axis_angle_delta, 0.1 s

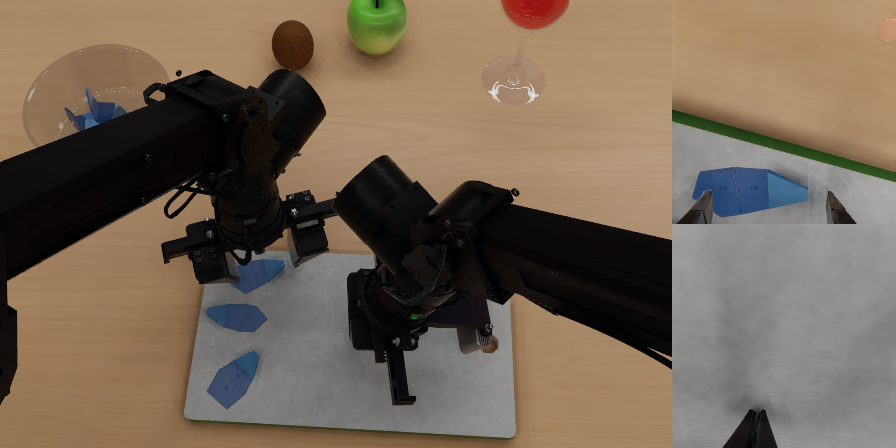R 262 14 24, 1 35 -94, -99 -11 -5, 0. L 333 109 28, 0 0 -100, 29 -96 0, 55. Camera 3 2 722, 48 4 -88, 2 -100 -4

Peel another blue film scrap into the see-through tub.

right position: 0.1 0.0 -1.4; rotation: -0.99 -0.03 0.10 1.0
left position: -0.2 0.0 -0.7; rotation: 0.48 0.67 0.57 0.5; gripper: 5.6
